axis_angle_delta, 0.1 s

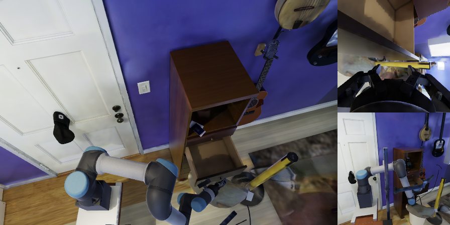R 797 87 -144, 64 56 -52, 54 15 83, 73. Camera 446 -258 1325, 1 51 -86, 100 -1 0

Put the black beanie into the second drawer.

position: -0.3 0.3 2.4; rotation: -0.65 0.13 -0.75 4.8; gripper: 7.5
